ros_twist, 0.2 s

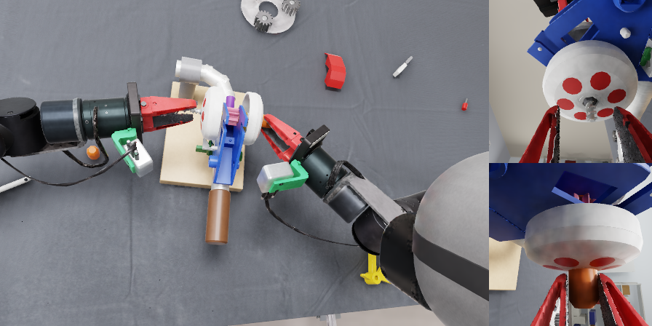R 390 4 185, 79 58 -19, 26 -3 97, 20. L 412 141 186, 10 -99 1, -2 -1 -100, 38. Camera 153 198 700, 31 -25 -92, -10 -97 24

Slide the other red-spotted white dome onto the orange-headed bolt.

right_twist: {linear: {x: 0.000, y: 0.000, z: 0.000}, angular: {x: 0.00, y: 0.00, z: 0.00}}
right_gripper: {position: 0.000}
left_twist: {linear: {x: 0.002, y: 0.014, z: 0.000}, angular: {x: 0.00, y: 0.00, z: 0.00}}
left_gripper: {position: 0.038}
